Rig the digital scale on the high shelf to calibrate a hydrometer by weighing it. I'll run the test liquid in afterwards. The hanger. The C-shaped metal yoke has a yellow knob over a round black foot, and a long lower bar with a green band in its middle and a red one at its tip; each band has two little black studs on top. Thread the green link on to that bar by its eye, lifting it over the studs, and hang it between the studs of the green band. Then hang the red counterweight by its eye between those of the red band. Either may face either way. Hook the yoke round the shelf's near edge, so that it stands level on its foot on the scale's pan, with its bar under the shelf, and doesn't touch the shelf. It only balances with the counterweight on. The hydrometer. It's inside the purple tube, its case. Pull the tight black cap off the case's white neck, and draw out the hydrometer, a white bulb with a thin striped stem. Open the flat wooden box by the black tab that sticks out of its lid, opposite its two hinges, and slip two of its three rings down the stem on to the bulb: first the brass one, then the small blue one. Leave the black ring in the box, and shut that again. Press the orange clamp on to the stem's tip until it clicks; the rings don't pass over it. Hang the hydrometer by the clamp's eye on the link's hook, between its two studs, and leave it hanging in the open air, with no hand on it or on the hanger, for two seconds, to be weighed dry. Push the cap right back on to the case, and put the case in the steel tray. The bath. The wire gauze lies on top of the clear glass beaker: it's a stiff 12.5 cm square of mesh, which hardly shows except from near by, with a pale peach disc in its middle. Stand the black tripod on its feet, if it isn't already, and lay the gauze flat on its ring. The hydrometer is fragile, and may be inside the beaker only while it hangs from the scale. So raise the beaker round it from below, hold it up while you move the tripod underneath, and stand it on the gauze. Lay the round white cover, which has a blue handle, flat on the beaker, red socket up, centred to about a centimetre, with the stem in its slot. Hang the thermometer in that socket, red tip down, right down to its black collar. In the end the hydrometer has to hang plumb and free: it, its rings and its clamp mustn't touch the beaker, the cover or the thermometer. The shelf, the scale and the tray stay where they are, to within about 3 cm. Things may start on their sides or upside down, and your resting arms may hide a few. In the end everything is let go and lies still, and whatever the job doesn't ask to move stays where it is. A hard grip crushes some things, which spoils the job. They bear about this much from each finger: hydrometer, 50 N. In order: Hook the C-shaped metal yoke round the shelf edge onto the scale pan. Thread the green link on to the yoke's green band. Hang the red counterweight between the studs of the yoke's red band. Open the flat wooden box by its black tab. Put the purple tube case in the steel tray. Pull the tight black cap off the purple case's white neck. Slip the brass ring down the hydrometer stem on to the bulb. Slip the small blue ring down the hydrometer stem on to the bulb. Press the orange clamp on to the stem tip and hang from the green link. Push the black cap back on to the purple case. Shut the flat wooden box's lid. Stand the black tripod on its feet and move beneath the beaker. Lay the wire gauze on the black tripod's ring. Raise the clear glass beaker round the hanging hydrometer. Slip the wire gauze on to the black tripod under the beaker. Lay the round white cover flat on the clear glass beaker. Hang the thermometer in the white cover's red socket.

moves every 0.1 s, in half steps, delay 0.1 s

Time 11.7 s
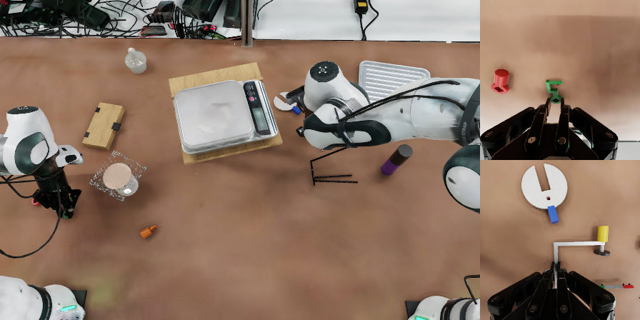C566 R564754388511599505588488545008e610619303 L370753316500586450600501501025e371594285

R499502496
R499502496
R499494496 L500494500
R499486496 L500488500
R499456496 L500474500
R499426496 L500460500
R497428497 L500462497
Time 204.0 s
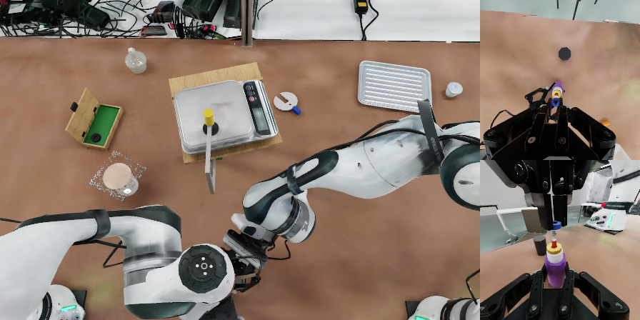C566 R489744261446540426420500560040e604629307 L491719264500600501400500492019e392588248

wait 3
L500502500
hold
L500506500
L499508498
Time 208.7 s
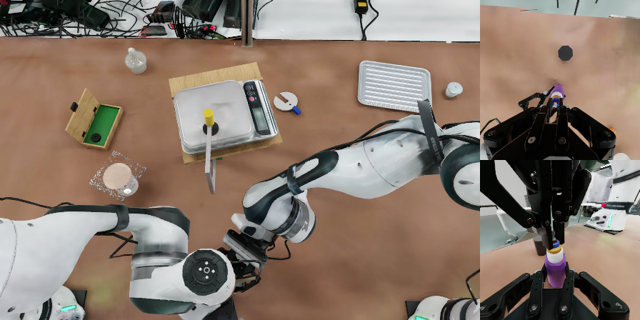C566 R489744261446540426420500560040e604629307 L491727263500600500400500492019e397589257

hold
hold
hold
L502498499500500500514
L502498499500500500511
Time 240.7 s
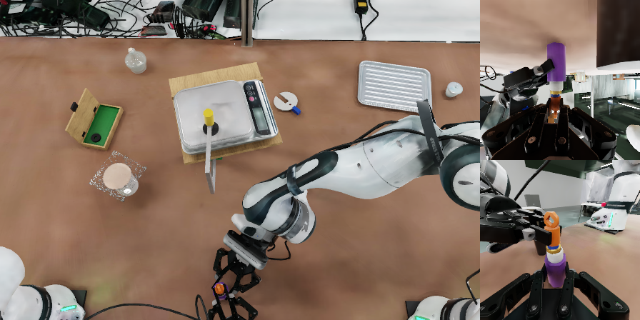C566 R490744261446540426420500559040e603629307 L491723264463514592407500462022e434628210

L497462503
R501502507 L497452503
R502504509 L495442504
R503508513 L495432507
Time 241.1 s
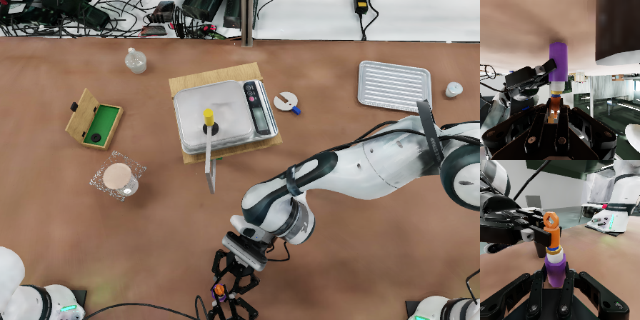C566 R489743259446539426419500559040e603628307 L491722264462515591408501461022e434627211

R505510515 L495422510
R503514516 L496412511
R504516517503504497490 L498404510
R506518519505504496490 L499402511504504505490
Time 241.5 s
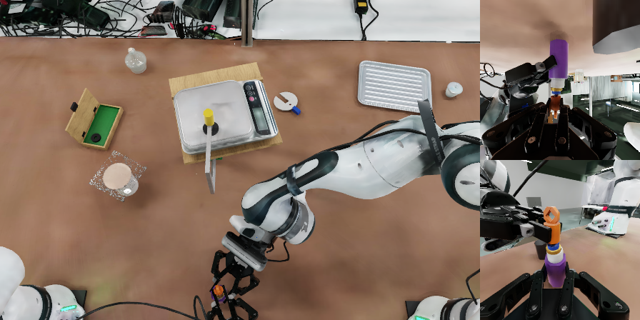C566 R489741259446538425419500558040e604628307 L490718263461517591408501460022e433625212

R507520520505504496490 L500400513504504505490
R507520520505504496490 L499400514505506506490
R508522522505504496490 L499400514505508506490
R508522522505504496490 L499402514505508506490
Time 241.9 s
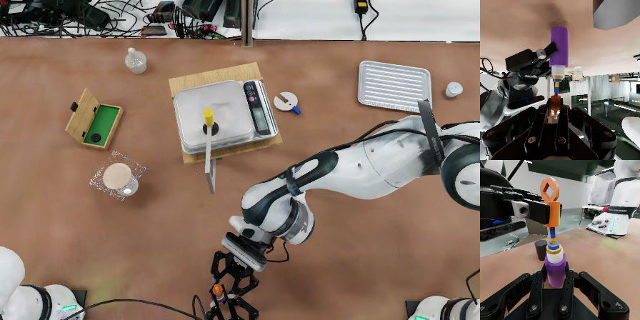C566 R488741258446538425419500558040e604628307 L490711263460518590409501459022e431621213

R508522522505504496490 L499402514505508506490
R508522522505504496490 L499404514505508506490
R508522522505504496490 L499404514505508506490
R508522522505504496490 L498414513507508505490e473458523
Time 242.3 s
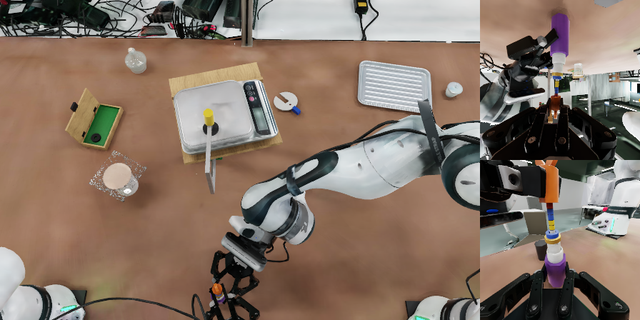C566 R488741258446538425419500558040e604628307 L491704263460518590409501459022e428617214

R507520518505504496490 L496422514507508505490e474462522
R505514512 L495436512505506506490
R503508503 L492446512505506509490
R502504499 L492452515505506509490
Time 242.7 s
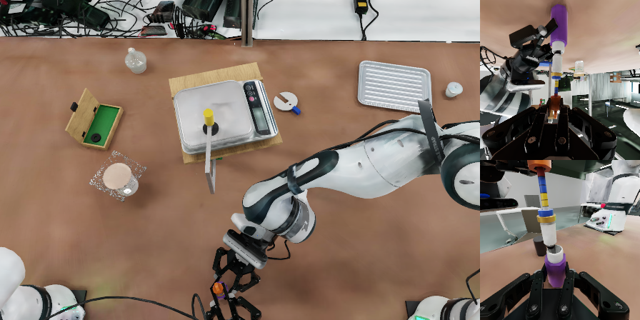C566 R489743261445540426420500560040e604628307 L491700263461518590408502460022e427615215

L492454515505506509490
L492454515506504508490
L492454515506504508490
L492454515505504506490
L492454515505504506490
L492454515505504506490
L493454514505504506490
L493454514505504506490
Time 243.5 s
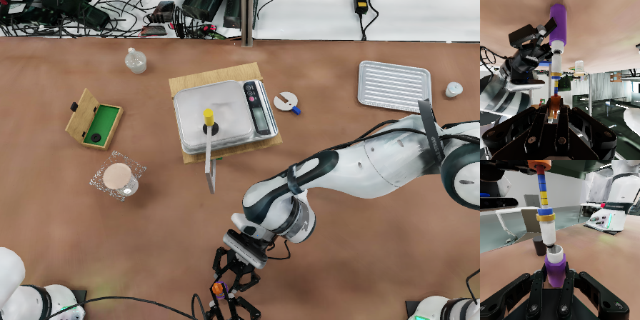C566 R489744261445540427420500560040e604628307 L491699263461517591408502460022e427615215

L492462512502504506490
L493466511502504506490
L493470511502504506490
L493470511502504506490
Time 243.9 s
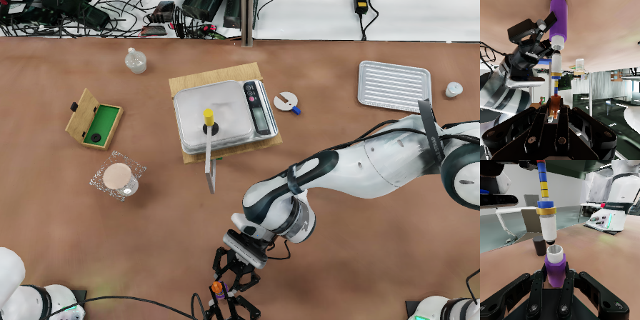C566 R489744261445540427420500560040e604628307 L491698263461516591408502460022e426614216

L495472510502504506490
L495472510502504506490
L495470510502504506490
L495470510502504506490
L495470510502502506490
L495470510501502504490
L495470510501502504490
L497472508501502504490
L497472508501502504490
L497472508502504506490
L495472510502504506490
L495468510502504506490
L495466510502502506490
R501498502 L497458508501502504490
R503498503 L497450508
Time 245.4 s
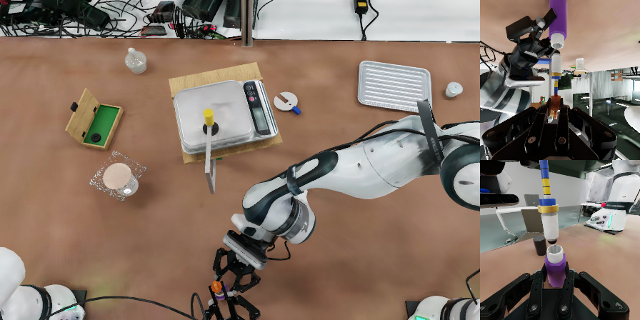C566 R489744261445540427420500560040e604628307 L491697264462516591408502461022e426614216

R509496511 L497448508501504504490
R517494517 L497450508501504504490
R531486534 L497456508502504506490
R544478549498502501490e547478509 L495464510502502506490
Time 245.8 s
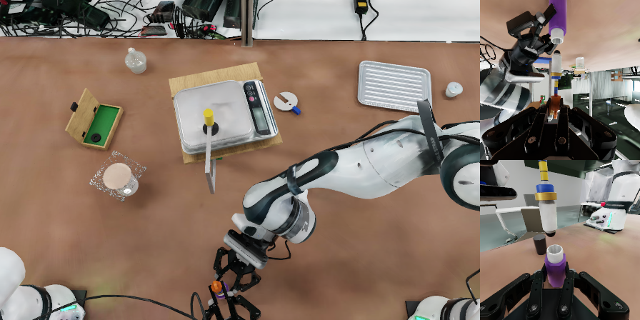C566 R490744262445541427420500560040e604628307 L491694263462516591408502461022e425613217

R557466564498508501490e567464508 L495468510502502506490
R568456574498512501490 L495472510502504506490
R561454559498510501490 L495472510502504506490
R556448557497514503490 L495472510502504506490
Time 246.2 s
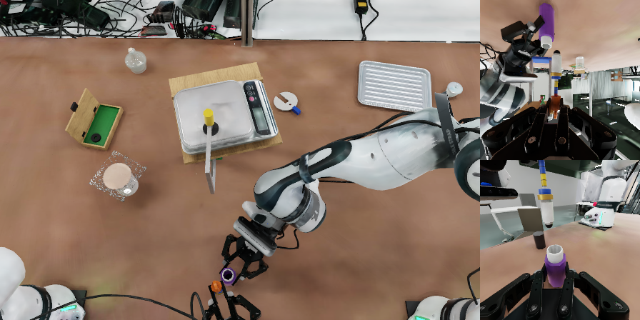C566 R495743272441541430423500564040e610625308 L491694263462516591408502461022e425612217

R552444555497516500490 L495472510502504506490
R548444553498518501490 L495472510502504506490
R552440558498518501490e577450482 L495474507
R554438564498520501490e578450478 L495482504
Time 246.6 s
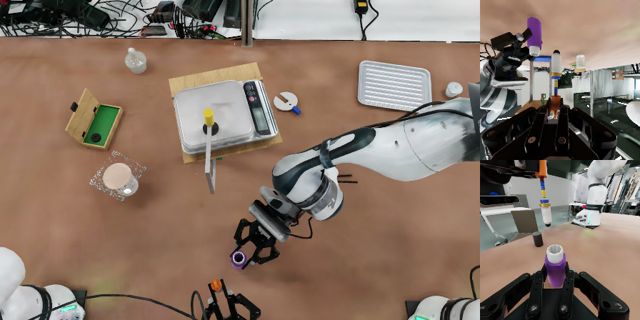C566 R501739280436541435429500571040e618621308 L491692264462515591408501462022e425612217

R553440562497520503490 L497490503
R554442567496522501490 L499496511
R551442567498522501490 L501500520500504500490
R548444562498520501490 L504502526
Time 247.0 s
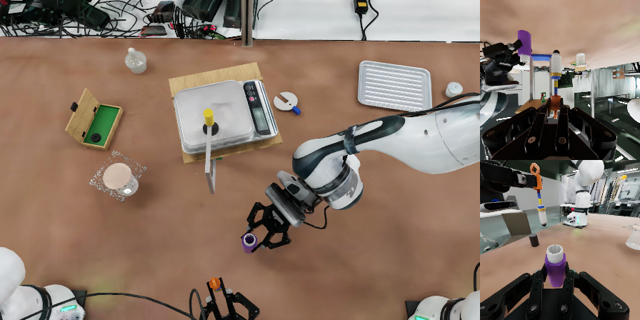C566 R509732293428540444439500579040e629614305 L490690265463514592407500462022e423610218

R548440562498520501490 L508504546500510500490
R549440563498520501490 L515506566499514498490
R544444555498518501490 L514508569497516497490
R543446553498516501490 L512508582495516497490
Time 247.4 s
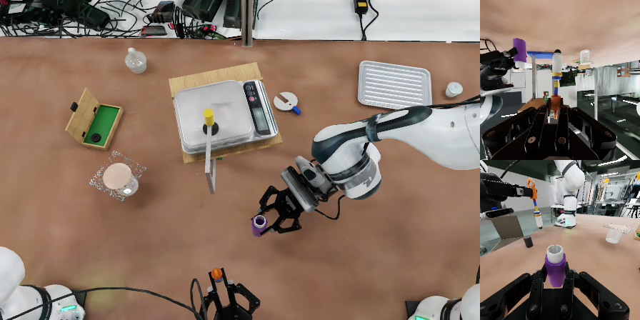C566 R515726303421540453449500586040e635609301 L491689271467512594406500467022e423608220

R541448552498516501490e535460452 L510506589495518497490
R536450545498514501490e530464456 L509506584495518497490
R535450544498516501490 L509506587495518497490
R534452542497516500490 L510506592496520495490
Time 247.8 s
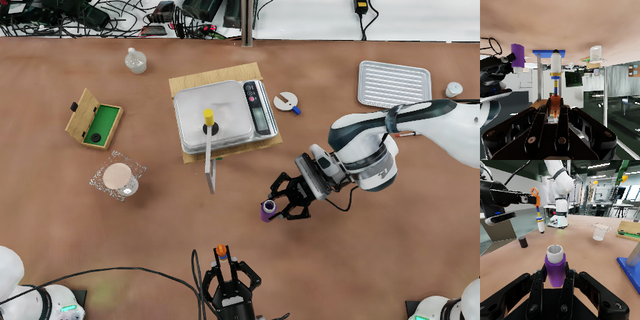C566 R521722312417540461457499590040e640604296 L493690283475512596403500475022e420604225

R528456536497512500490 L510506583496518495490
R524458532497510500490 L510508586496518495490
R521460527497508500490 L511508590495518494490e479474549
R517464523496508501490 L512508582496518493490e481476548
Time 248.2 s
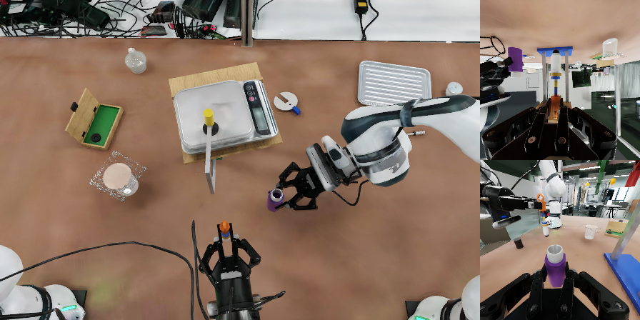C566 R525718318414540467464499593040e642601292 L495690296484512598401498484022e418601231

R513466518494506500490 L509508587495518491490
R512468514494506500490 L510506589495518491490
R508470509494504500490 L508506574495514491490
R506472508494504500490 L507504576495512491490
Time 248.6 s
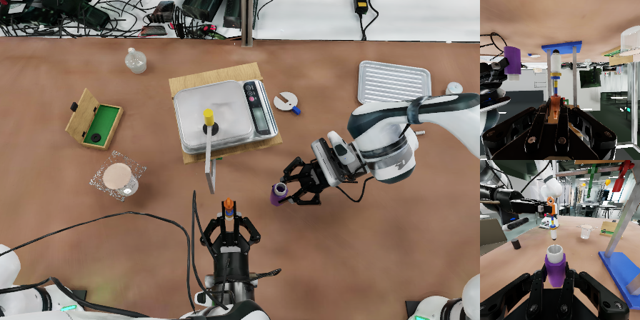C566 R527716322413540470467498594040e642600289 L497690310494512599400498494022e416598237

R505474506 L507502576496508493490
R503474503 L505502559496506493490
R501474502 L504502557496502493490
R500476500 L504500554496502493490
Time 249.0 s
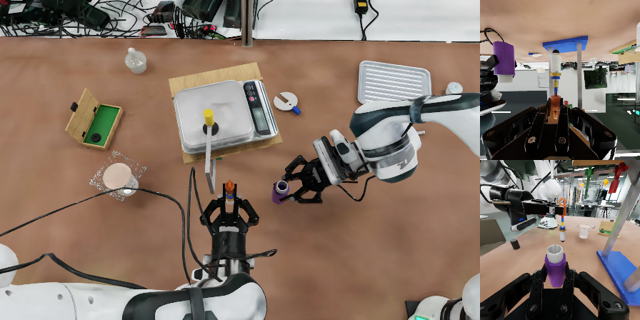C566 R528716323413540471468499595040e642599288 L497690320498513599400498498022e414597241

R500476500 L506500547498500491490
R500476500 L505498546498500491490
R500476500 L504498541498500491490
R500476500 L507498536496500493490
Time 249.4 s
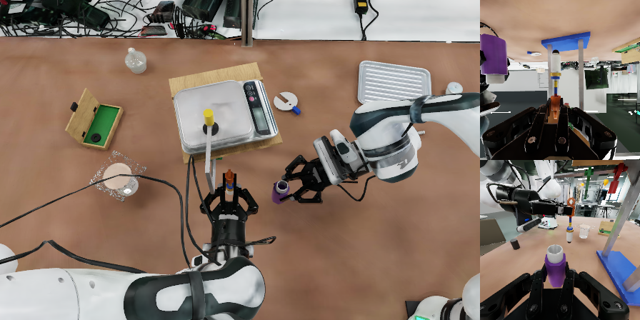C566 R528716323413540471468499595040e642599288 L497690326499513599400498499022e414597243

R500476500 L506498532496500493490
R501480502e507494489 L506498529496500493490
R501488502e506496492 L508496528498500491490
R502494499 L508496528498500491490
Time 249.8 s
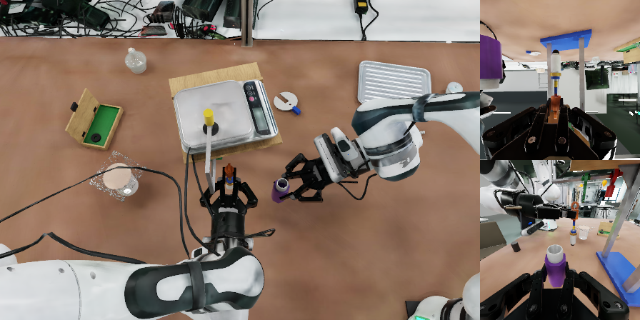C566 R528713323413539471469500595040e643598287 L497690330499513599400498499022e414597244

L508496525498500491490
L508496522498500491490
L510496518498500491490
L509496513498500491490
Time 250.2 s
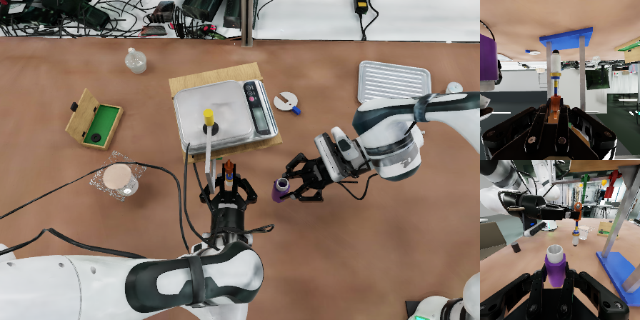C566 R528712323413539471469501595040e643598286 L496690332499513599400498499022e414596245

L510496512498500491490
L511496509498500491490
L509496511498500491490
L509496511496500493490
L509496511496500493490
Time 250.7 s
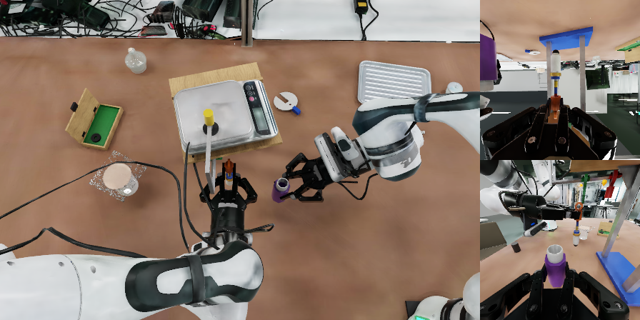C566 R528712323413539471469501595040e643598286 L496690332499513599400498499022e414596245

L509496511496500493490
L509496511498500491490
L509498511498500491490
L509496511499500493490
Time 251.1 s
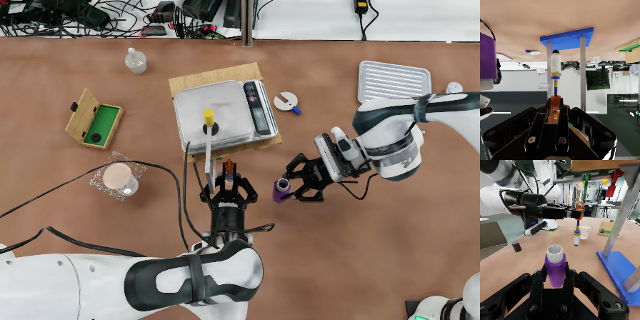C566 R528713322413540471468501595040e643598286 L497690333499513599400499499022e414596245

L509498508498500494490
L508498506498500494490
L508498506498500494490
L506496508
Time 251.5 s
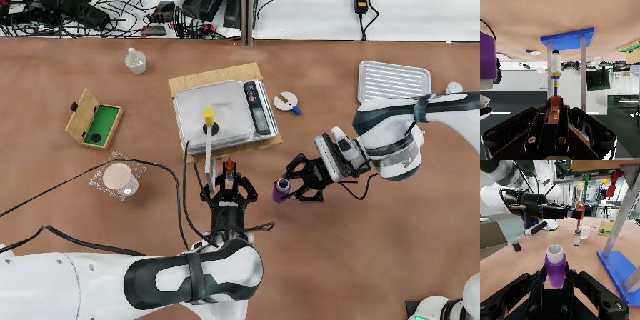C566 R528713322413540471468501595040e643598286 L497690333499514599400499500022e414596245

L506496508
L506498508
L506498508
L506498508
L506498508
L506498508
L507498505
L505496503
L506498500
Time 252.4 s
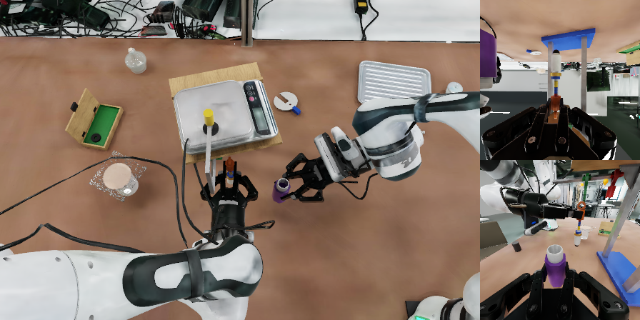C566 R528713323413540471468501595040e643598286 L497689333500515599400501499022e414596245

L504498499
hold
hold
hold
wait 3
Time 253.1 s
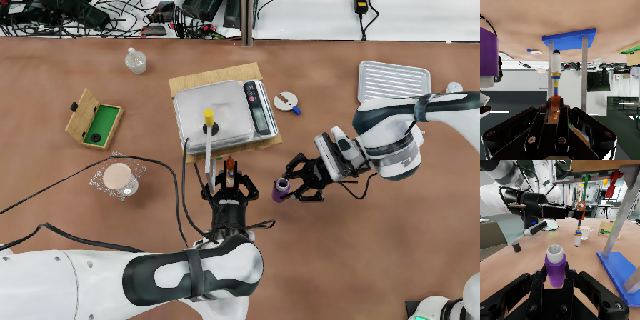C566 R528712323413539470468501595040e643598287 L497689334500515599400502499022e414596245

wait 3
L498500501
L497498503
L493494504500498500490
L490492506498496501490
L487490506
L487488506
L487490503
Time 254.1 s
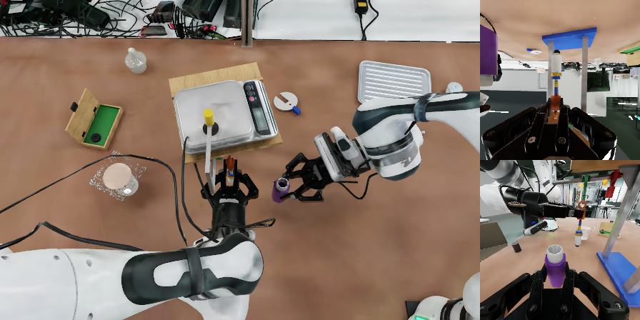C566 R528712323413539470468501595040e643598287 L497688334499515599400502499022e414596246

L488492502
L490496501
L489498499
L489498499
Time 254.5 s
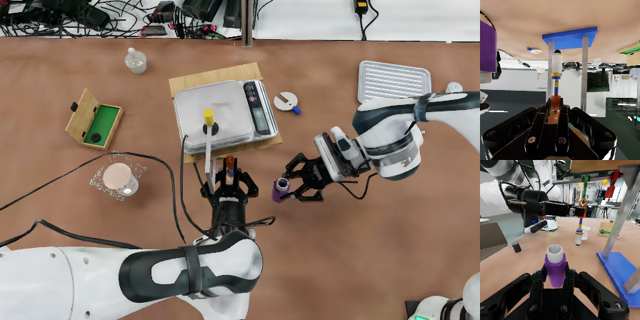C566 R528712323413539470468501595040e643598287 L497688335499515599400503499022e413596246

L489498499
L489498499
L489498499
L489498499
L489498499
L489498499
L490498501
L493500501
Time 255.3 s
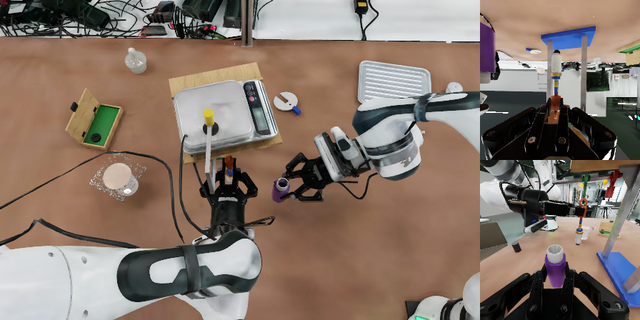C566 R528712323413539471468501595040e643598287 L497687335499515599400502499022e412595246

L497500500
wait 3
L497502500
L496502498
L493502498
L490502498
L486502499
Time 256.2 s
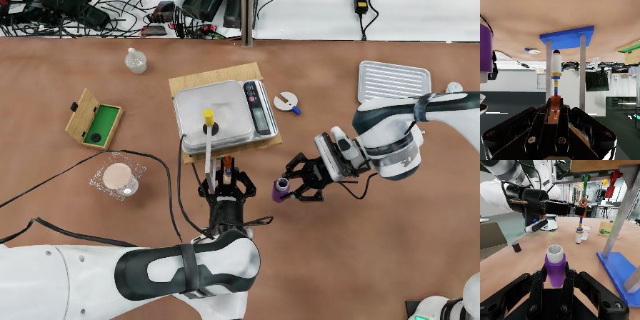C566 R528712323413539471468501595040e643598287 L495687335498515599400501498022e412595246

L483500499
L483500499
L483500499
L483498499
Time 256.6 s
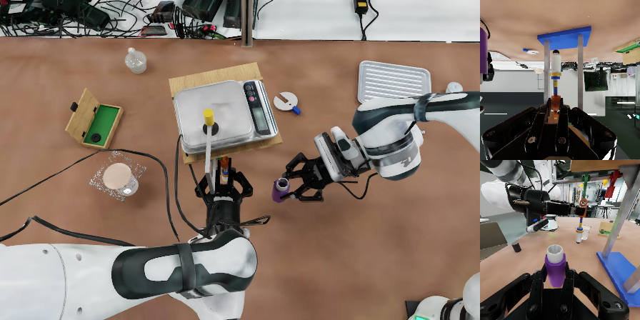C566 R528712323413539471468501595040e643598287 L493688335498516599400500497022e411594247

L483498499
L486498499
L487498498
L492496499
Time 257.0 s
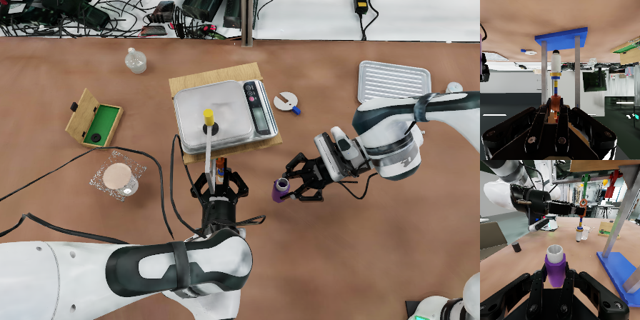C566 R528712323413539471468501595040e643598287 L491688335497516599400500497022e409594247

L494496500
L500496500
L503496500
L504496499
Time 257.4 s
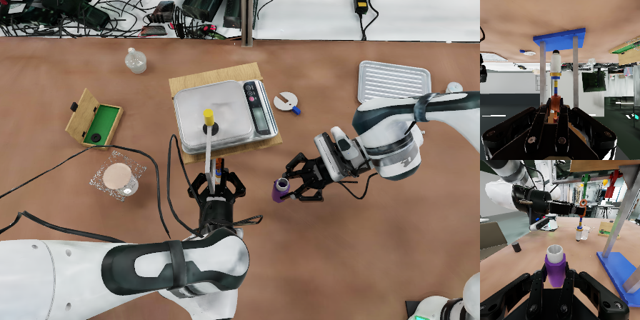C566 R528712323413539471468501595040e643598287 L489688335496517598400500496022e408593248

L504496499
L504496499
L506494500
L506494500502504496490
L506494500502504496490
L506494500
L506496500
L506496500
L504498499
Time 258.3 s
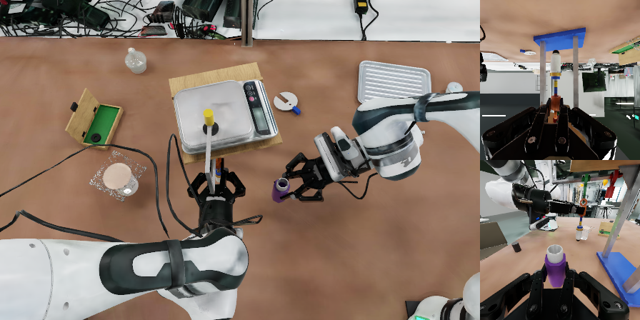C566 R528712323413539471468501595040e643598287 L489688335497517598400500497022e407593248

L504500499
L506500500
L506500500
L506498500
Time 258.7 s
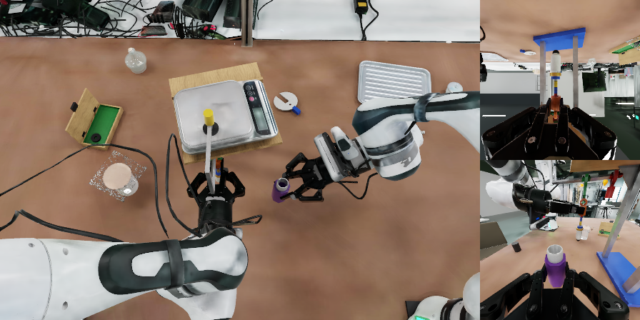C566 R528712323413539471468501595040e643598287 L489688335497517598400500497022e407593248

L506498500
L506500500
L504502499
L504504499
L504506499
L506504500502502496525
L507504499502502496525
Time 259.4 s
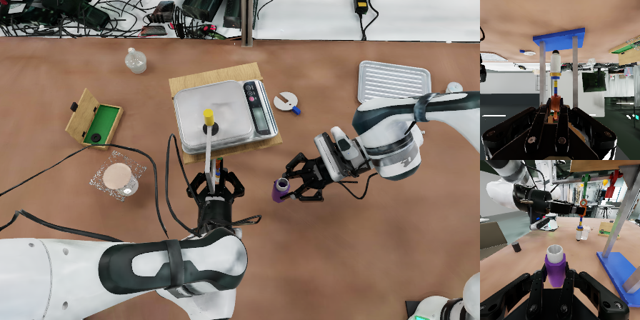C566 R528712323413539471468501595040e643598287 L488688335497517598400500497022e407593248

L507502499502502496525
L508502501502502496517
L508502501
L508502501
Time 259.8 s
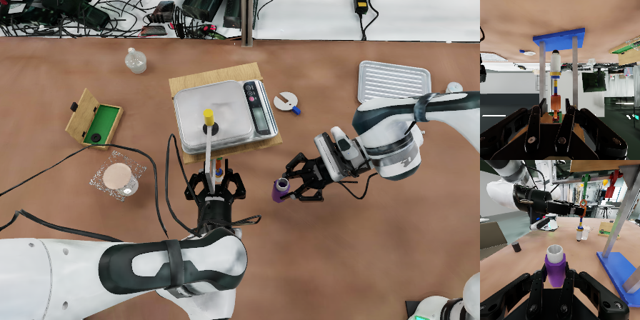C566 R528712323413539471468501595040e643598287 L488688335497517598400500497047e407593248

L507502499
L508502501
L507502499
L507502499
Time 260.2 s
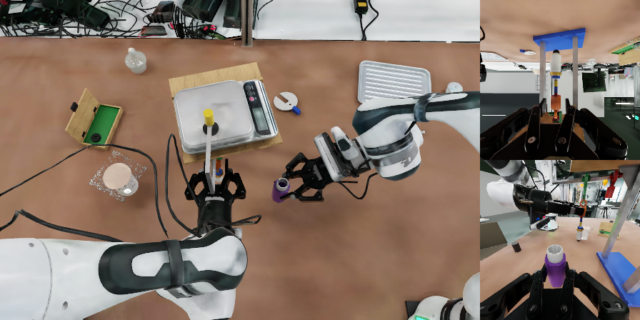C566 R528712323413539471468501595040e643598287 L488688335497517598400500497047e407593248

L507502499
L507502499
L507504496
L506504492
L506506482
L505508472
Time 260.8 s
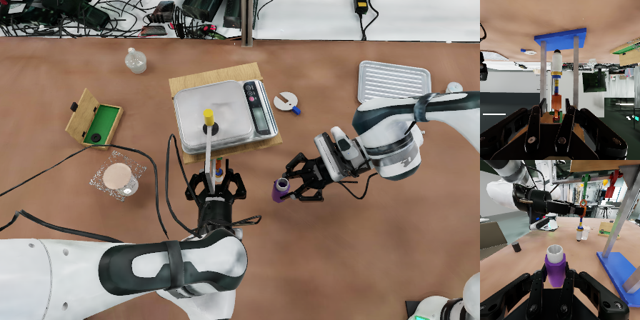C566 R528712323413539471468501595040e643598287 L489688334497517599400501497047e407593248

L503510461
L500512450
L496518437
L493524424
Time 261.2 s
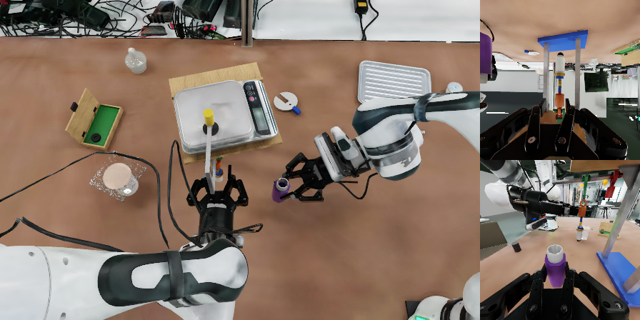C566 R528712323413539471468501595040e643598287 L491688330500516599400502500047e407593247

L491532413494496500500
L490540406489494499500
L489546404479494500500
L489548404469492500500
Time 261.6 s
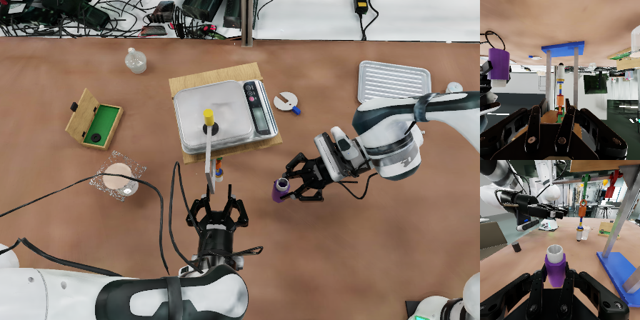C566 R528712323413539471468501595040e643598287 L491692318500520598400502500047e407593244

L488536431473492499500
L493536430466494500508
L495538426457494499508
L494532437464496501508
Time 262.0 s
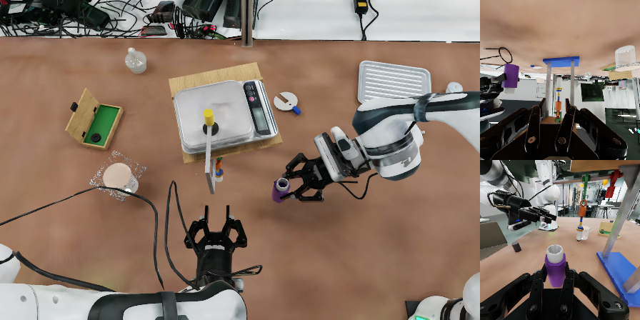C566 R528713323413539471468501595040e643598287 L490697307498531595400504497050e405592243

L496532427462498501508
L495536417457498502507
L493536430463498503507
L493536424462498501500
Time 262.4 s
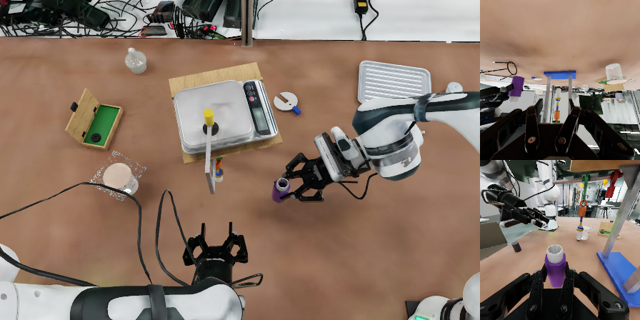C566 R528713323413539471468501595040e643598287 L490701299497545589400505495061e402591244

L491540416459498501500
L492536428464498501500
L491536421462500501500
L490540414457500502500
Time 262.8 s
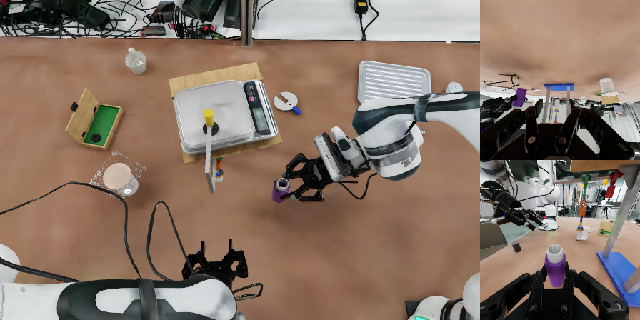C566 R528713323413539471468501595040e643598287 L490706288497561579400506492062e399590245

L492534428463500503500
L492534423462500501500
L491536416459498501500
L493532427464500501500
